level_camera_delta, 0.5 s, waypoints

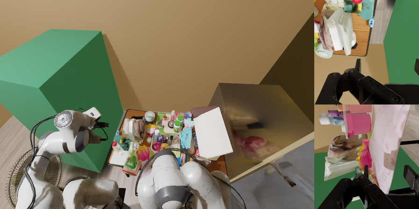R -15 1098 249, -19 22 96, 1 98 -22, 60. L -352 741 466, 1 88 47, -100 0 2, 88. Camera 1123, 1 75 66, 100 -2 0

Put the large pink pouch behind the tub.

R506501505496498495501
